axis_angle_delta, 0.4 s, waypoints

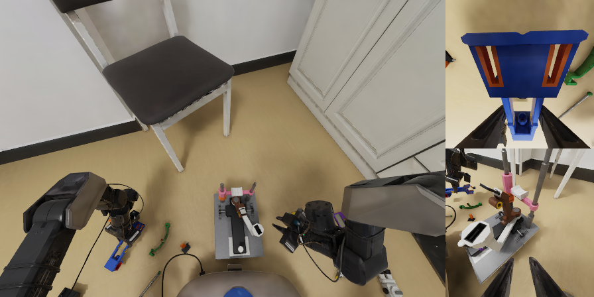R 302 -145 206, 38 42 -83, 77 -64 3, 22. L 251 424 71, -46 20 -87, -40 -92 0, 39. Camera 230 40 823, 51 0 -86, -1 -100 0

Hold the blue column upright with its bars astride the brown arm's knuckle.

right position: 0.6 -1.5 -2.7; rotation: -0.85 -0.09 0.51 11.7; gripper: 2.2
left position: 0.9 -0.8 2.9; rotation: -0.93 -0.12 -0.34 4.5; gripper: 2.2
